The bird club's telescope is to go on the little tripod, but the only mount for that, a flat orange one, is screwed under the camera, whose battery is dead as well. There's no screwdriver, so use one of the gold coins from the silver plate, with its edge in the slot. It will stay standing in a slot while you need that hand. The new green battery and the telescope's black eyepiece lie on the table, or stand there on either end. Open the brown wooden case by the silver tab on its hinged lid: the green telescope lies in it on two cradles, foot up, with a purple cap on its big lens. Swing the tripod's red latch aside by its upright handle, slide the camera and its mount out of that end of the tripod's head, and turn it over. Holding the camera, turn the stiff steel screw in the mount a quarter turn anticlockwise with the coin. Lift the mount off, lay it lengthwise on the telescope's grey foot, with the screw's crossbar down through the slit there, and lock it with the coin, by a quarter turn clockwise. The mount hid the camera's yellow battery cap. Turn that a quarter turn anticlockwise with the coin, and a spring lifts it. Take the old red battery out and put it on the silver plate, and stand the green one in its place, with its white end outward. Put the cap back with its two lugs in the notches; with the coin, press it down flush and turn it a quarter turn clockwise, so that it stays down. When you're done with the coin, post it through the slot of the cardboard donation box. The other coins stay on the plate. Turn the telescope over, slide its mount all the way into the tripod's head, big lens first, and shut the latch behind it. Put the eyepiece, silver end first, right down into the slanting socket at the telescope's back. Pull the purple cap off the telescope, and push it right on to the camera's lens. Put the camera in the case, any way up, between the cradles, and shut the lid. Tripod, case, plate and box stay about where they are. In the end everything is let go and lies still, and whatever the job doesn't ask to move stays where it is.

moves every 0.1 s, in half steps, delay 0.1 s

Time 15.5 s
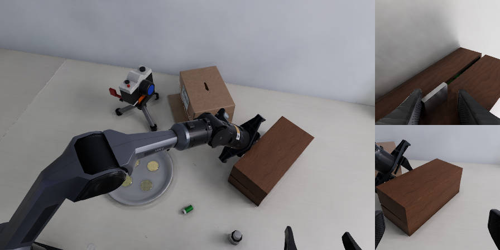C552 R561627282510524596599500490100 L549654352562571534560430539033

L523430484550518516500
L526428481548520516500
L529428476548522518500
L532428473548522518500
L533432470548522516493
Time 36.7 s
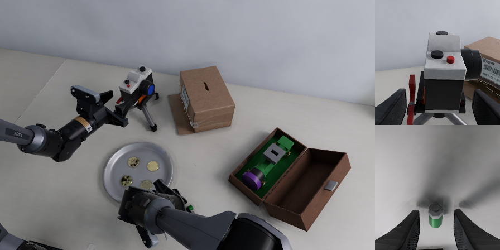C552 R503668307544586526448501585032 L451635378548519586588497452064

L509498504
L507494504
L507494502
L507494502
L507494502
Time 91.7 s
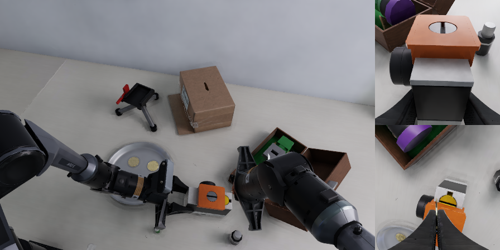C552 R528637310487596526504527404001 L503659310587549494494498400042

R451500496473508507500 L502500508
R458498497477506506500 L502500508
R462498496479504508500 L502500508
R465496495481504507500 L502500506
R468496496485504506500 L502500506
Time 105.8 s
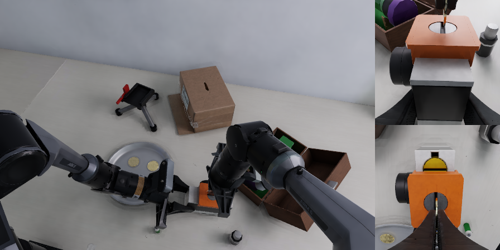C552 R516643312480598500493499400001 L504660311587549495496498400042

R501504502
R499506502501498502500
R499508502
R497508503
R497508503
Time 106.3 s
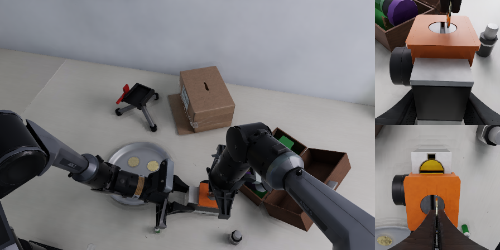C552 R516643311481598499494498400001 L504660311587549495496498400042

R495510505
R495512505
R495516505
R493520506
R500500500500500500500
hold
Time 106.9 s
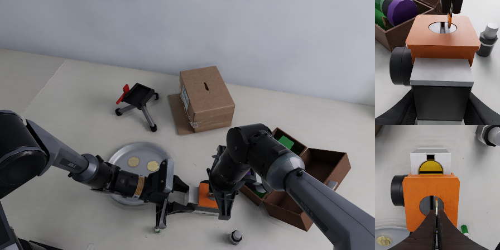C552 R516644311481598499494498400001 L504660311587549495495498400042

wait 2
R499498504
R502494508
R503492510502500501500
R501492512
R501494510
R503496510
R502498508
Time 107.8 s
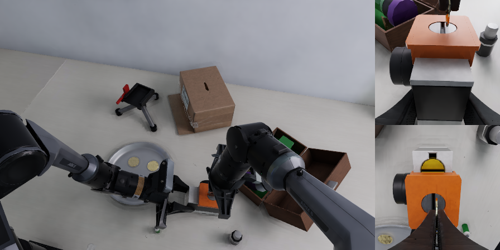C552 R516643311480598500494499400001 L504660311587549495495498400042

R502498508
R502498508
R502498508
R502498508
R502498508
R503500505
R503500503
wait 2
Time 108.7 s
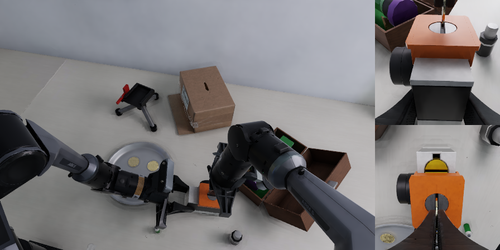C552 R516643312480598501494499400001 L504660311587549495495498400042

hold
R498502499
R495504497
R496504499
R496506499
R493508498
R493508498
R491508498
R491510498
R493512498
R493514498
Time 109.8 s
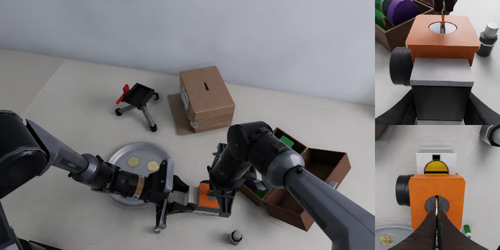C552 R516643312481598500494499400001 L504660311587549495495498400042

R491516498
R491518498
R489520499
R489520499
R500500500
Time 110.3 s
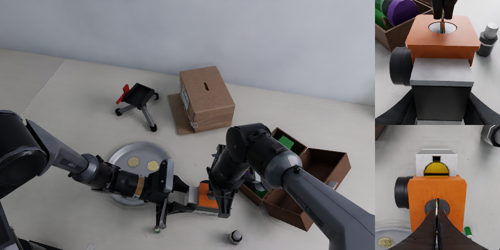C552 R516645312481598500494498400001 L504660311587549495495498400042

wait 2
R496502499
R496502499502494499500
R498502499502490499500
R498502499504478499500
R498502499506468498500
R498500499508458500500
R498502499510454499500
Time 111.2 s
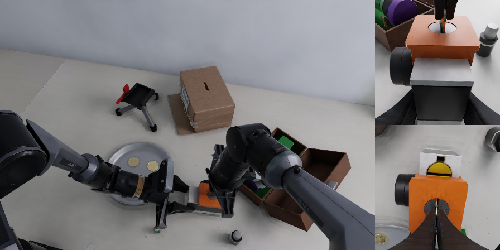C552 R516645312481598500505501400001 L504660311587549495495498400042

R498502499510452499500
R498502499510452499500
R497502497510450499500
R497502497510450499500
R497502497510450499500
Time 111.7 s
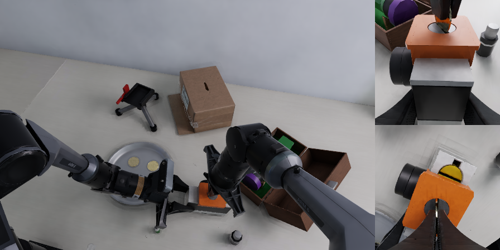C552 R515645312481598499537507407001 L504660311587549495496498400042

R497502497510450499500
R497502497510450499500
R497502497510450499500
R497502497510450499500
R498502499510452499500
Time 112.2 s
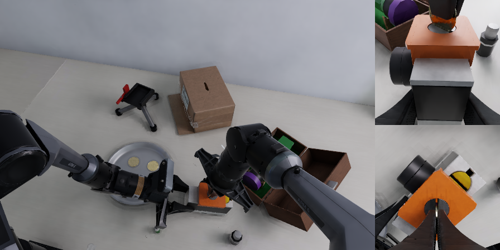C552 R515645311481598499568512428001 L504660311587549495496498400042

R498502499510452499500
R498502499510450499500
R497502497510450499500
R498502499512450499500
R498502499512452499500
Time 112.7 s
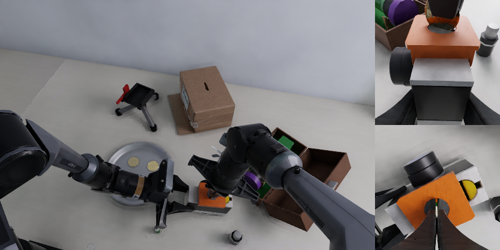C552 R515645310481598499586516452001 L504660311587549495496498400042

R498502499510450499500
R498502499510450499500
R498502499512450499500
R498502499510452499500
R498502499510454499500
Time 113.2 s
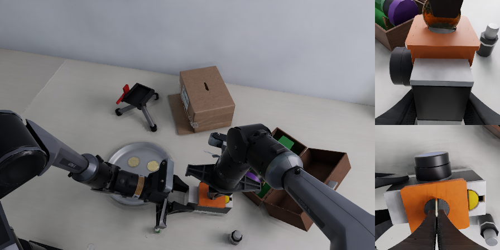C552 R515645309482598499597518484001 L504660311587549495496498400042

R498502499508464500500
R498502499506472500500
R498502499504484501500
R498502499504490501500
R498502499504490499500
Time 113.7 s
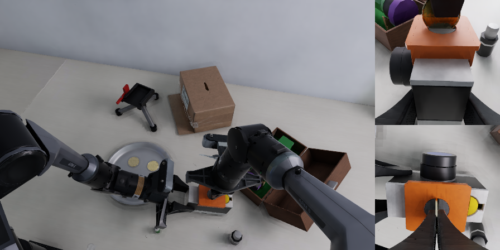C552 R515645309481598499598519501001 L504660311587549495496498400042

R498502499504490499500
R498502499504490499500
R498502499504490499540
R498502501504490499540
R498500501502494499540
R498500501502498499540
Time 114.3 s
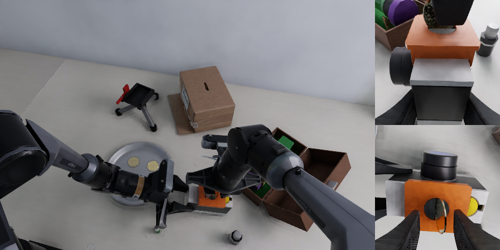C552 R516645309482598499598519504039 L504660311587549495496498400042

R498500501502498499536
R498500501502498499520
R498500501502498499506
hold
hold
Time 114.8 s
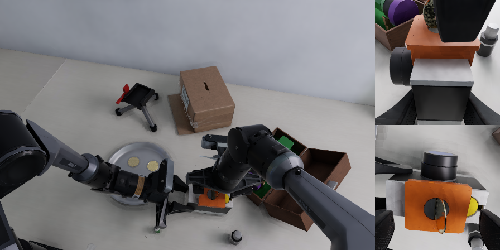C552 R515645308482598499598519505082 L504660311587549495496498400042

hold
R498502501506502500500
R499504502511504501500
R499506502521510501500
R499506504529516500500
R497508505538520502500
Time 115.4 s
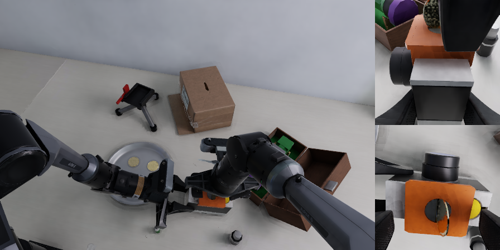C552 R515647308481598506598518505082 L504660311587549495496498400042

R496510507542522503500
R496504509530516502500
R496502509530516502500
R496502509532516502500
R498502507528518503500
